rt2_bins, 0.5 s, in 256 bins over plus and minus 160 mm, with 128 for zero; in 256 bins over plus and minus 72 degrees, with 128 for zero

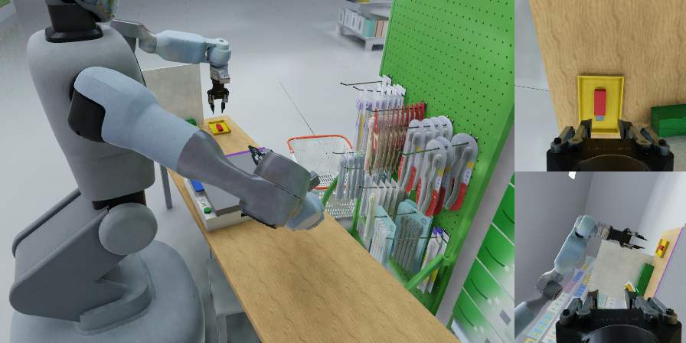R 410 13 640, -5 100 8, 33 9 -94, 37. L 509 573 534, 2 26 -97, -99 12 1, 38. Camera -36 -909 1229, 38 75 -54, 89 -45 0

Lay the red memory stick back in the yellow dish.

0 128 128 128 128 128 128 162 124 117 141 128 128 128 160
